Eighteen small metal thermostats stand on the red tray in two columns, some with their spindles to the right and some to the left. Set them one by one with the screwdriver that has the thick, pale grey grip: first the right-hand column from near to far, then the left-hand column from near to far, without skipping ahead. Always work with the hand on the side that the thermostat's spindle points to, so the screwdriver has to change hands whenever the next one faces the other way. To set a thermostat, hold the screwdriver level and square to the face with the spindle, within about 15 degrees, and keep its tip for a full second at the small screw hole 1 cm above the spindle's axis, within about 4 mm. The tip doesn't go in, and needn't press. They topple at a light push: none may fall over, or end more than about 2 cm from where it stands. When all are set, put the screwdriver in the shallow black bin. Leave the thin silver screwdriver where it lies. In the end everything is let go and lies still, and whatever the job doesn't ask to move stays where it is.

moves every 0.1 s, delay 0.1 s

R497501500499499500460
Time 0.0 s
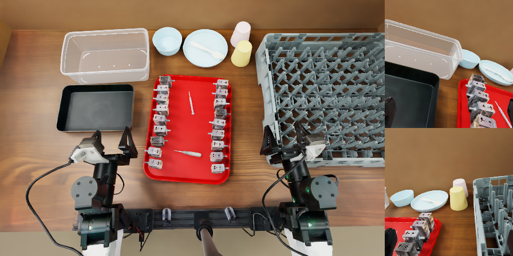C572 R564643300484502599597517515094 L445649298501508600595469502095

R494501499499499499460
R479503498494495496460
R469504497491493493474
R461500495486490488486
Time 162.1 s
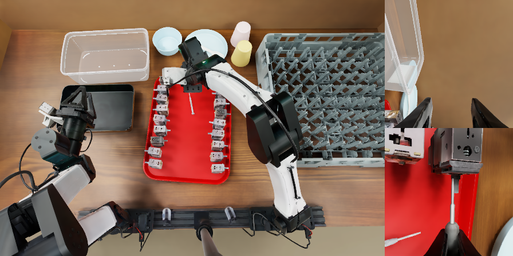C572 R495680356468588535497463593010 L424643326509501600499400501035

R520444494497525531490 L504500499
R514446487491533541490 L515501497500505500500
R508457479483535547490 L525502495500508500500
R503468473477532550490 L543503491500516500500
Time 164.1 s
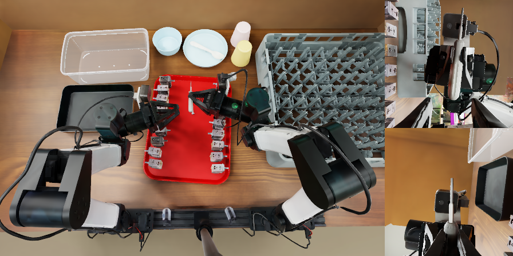C572 R499646323405501531502600504010 L492648312594501533500400503035

R505507494493500501490 L506499495501504500500
R505508495496501500490 L506499495501503500500
R505507496 L505499496501503500500
R505506497 L505500495501503500500
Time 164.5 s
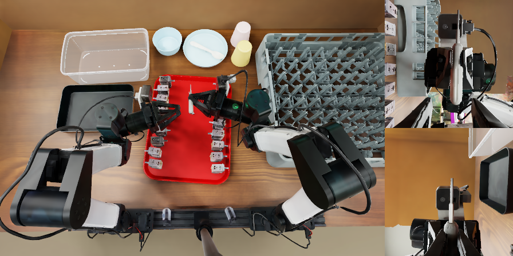C572 R499647322405501530501600499010 L493648312595501532500400503035

R504504499 L504500496
R503501500 L503500497
R502500500 L502500498
hold
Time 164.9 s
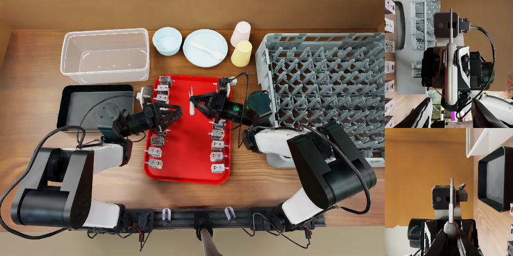C572 R500648321405502531501600498010 L494648311595501531500400502035

hold
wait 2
L504500501
L508500502
L514500505500501500500
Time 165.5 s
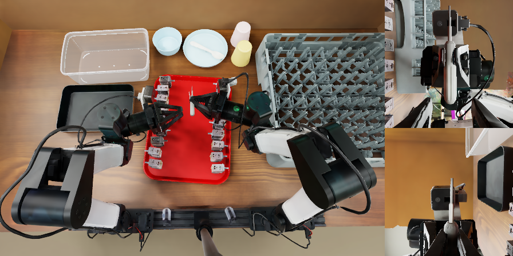C572 R500648321405502531501600498010 L495648311596500529500400502035

L518500509499501500500
L517501510
L514501510
L508502509498497500500
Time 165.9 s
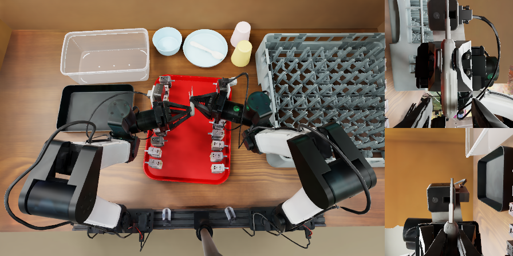C572 R500648321405502531501600498010 L502648311597500524500400501035

L504501509498496500500
L500500508498496500489
L499500507498496500489
L499500506498496500494
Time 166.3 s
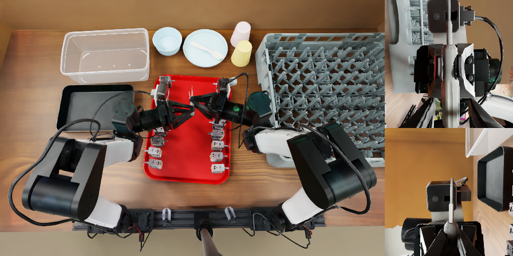C572 R500648321405502531501600498010 L503648312597500524500400501024

L499501506498497500500
L499501505498497500500
L499501504498497500500
L499501503498498500476
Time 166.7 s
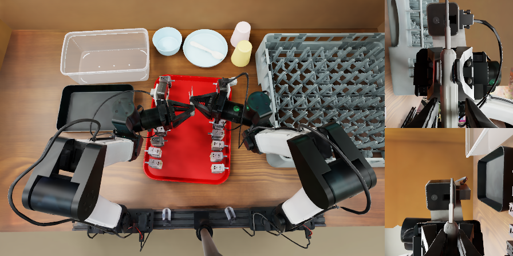C572 R500648321405502531501600498010 L503648313597500526500400501024

L499501501498499500476
L499500500499500500490
L499500500500500500490
L499500500500500500490
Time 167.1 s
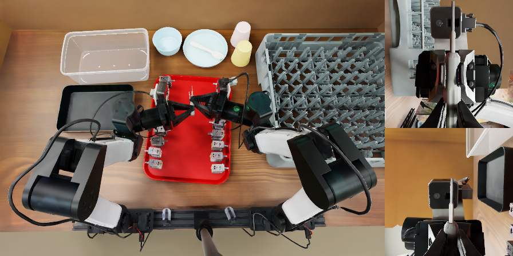C572 R500647321405501531501600499010 L503648313596501526500400503010

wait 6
R500500500500499500525
R500500500500500500525
R500500501500500500517
hold
hold
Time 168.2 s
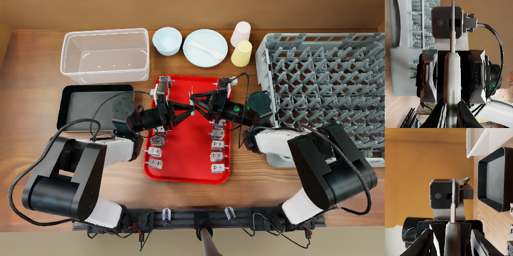C572 R501647321405501531501600499034 L503648313596501526500400503010

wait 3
R503501500 L497500499
R505501499 L493500498
R519500494 L478500495499496501490
R531501488499501500500 L462501491498493503490
R544497497500506500500 L448502493496485508490
R549494508500510500500 L443500498498479512490
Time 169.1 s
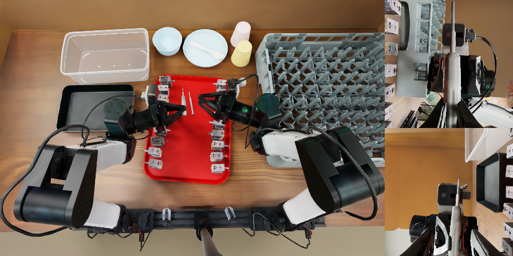C572 R511647322407501536501600498034 L492651313593508536503401515010

R549493520500514500500 L442500506501475520490
R545495526499515500500 L442503514500472526490
R535497524498512500500 L442502522500473533490
R529496524499509500500 L439497530501473539490
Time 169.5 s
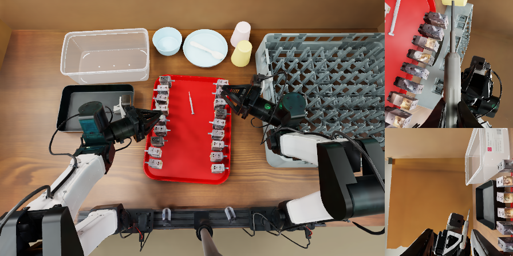C572 R527645329414502551501600497034 L475655313576535555516408536010

R517493518501505500500 L437498531497477544490
R510493513502503500500 L434501529492479547490
R503497507 L431505529487484548490
R501499505 L430512527482487549490
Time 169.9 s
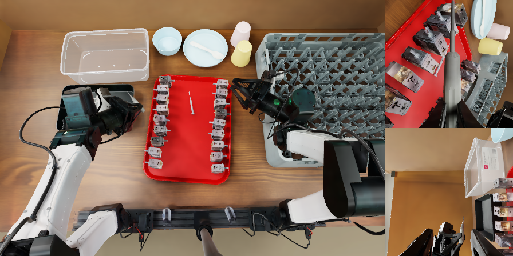C572 R532644333417501556500600498034 L457655319542569559543428555010

R500499505 L431523524477492547490
R500498505 L433527521475496546490
R499498505 L441536518475501541490
R499499505 L447541515475504537490
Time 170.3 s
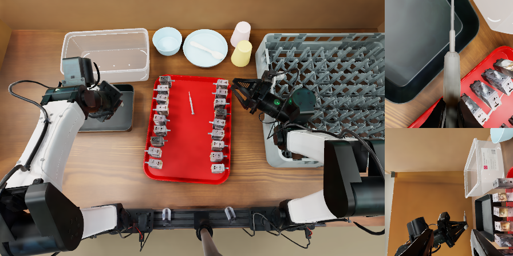C572 R532644333417501556500600498034 L438664326504594534561470574010

R500500504 L457540510481504527490
R500502502 L465534508488504519490
R499503501 L476520506495503512490
R500504501 L483509508499502507490
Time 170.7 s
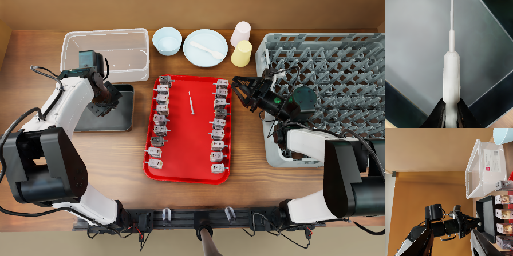C572 R532643334417501556500600499034 L429678327486598516568498574010

R500503501 L487502506500501505490
L490501505501500504490
L492501505501500503490
L492501504
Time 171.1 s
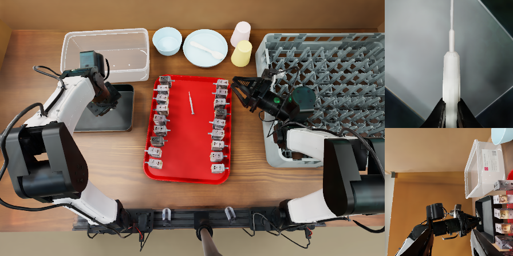C572 R532643334417501556500600499034 L427678328484597517569499573010

L493501503
L493501503
L494501503
L496500503
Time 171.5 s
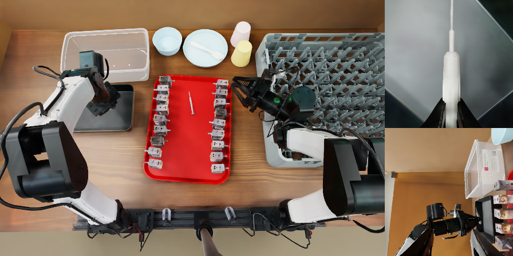C572 R532643334417501556501600499034 L426679328482597516569500573010

L498499502
L499499502
hold
hold
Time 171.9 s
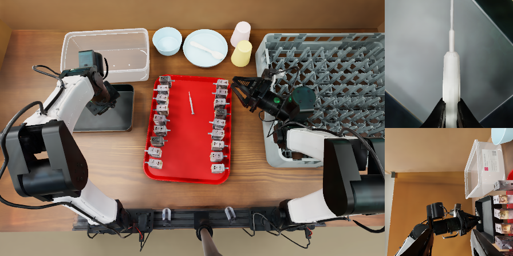C572 R532643334417501556501600499034 L426678329482597517568500573010

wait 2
L500504500
L500507500
L500518499
L500529497
L500535492496500499490
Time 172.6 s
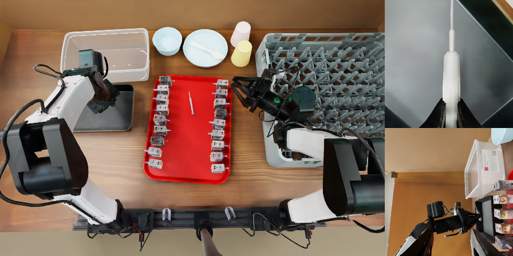C572 R532643334417501556501600499034 L425680333481596522568497573010

L501538485494500499490
L502530486495500499490
L502524486495500499490
L503517487496500499490
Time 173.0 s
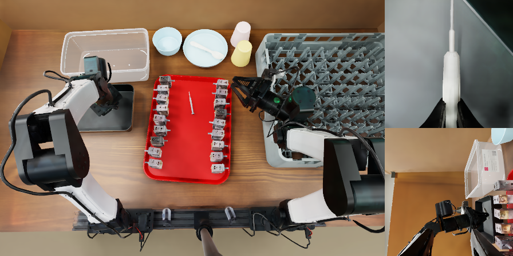C572 R532643334417501556501600499034 L424689333481596520568498573010

L503514487496500499490
L503511487496501499490
L503511487496501499490
L503511487496500499516
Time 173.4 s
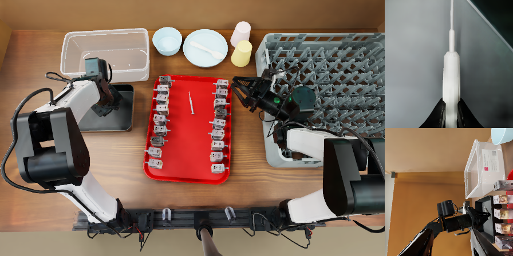C572 R532643334417501556501600499034 L424690333481596521568498573010

L503510486496500499516
L502507490496500499512
L501504494
L501502497
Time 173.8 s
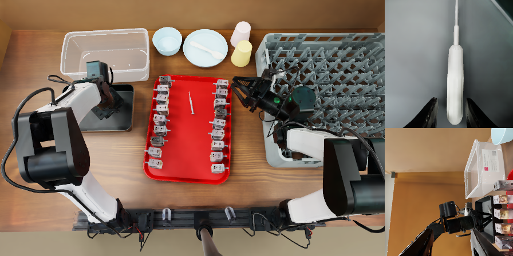C572 R532643334417501556501600499034 L425692330481597518568500573025

L501501497
L501501497
L501501498
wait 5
L501497500
L501494500
L502478500
L502463502
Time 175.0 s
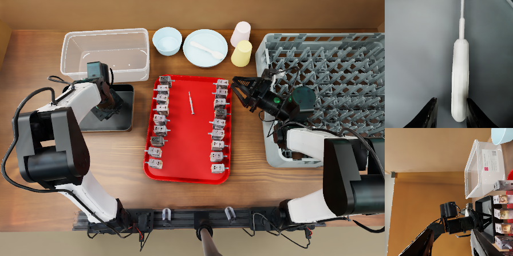C572 R532643334417501556501600499034 L425692327482598512568503573025

L503439508506500501535
L504417517511500501535
L504414520514500502515
L505423518513500502500
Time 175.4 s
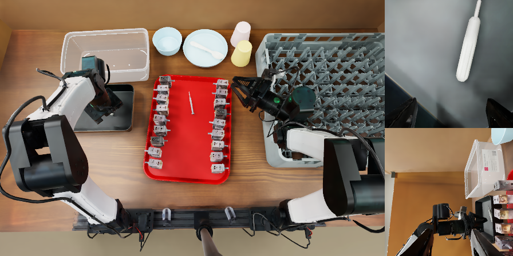C572 R532644334417501556501600499034 L425676324483598509568506573059

L506446513510500501500
L506461513509500501500
L506472512509500501500
L506475512509500501500
